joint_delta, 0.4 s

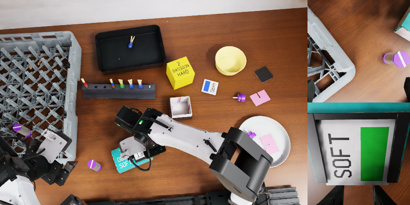R joints 53 107 72 -55 0 -54, 199 17 55, 0 0 -100, 95 31 0, 31. L joints 41 55 46 -72 28 75, 170 283 153, 39 -29 -87, -61 -79 -2, 92. Camera 21 11 915, 36 -2 -93, -8 -100 -1

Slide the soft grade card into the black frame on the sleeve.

R501501504498500496517 L500500500500500500458
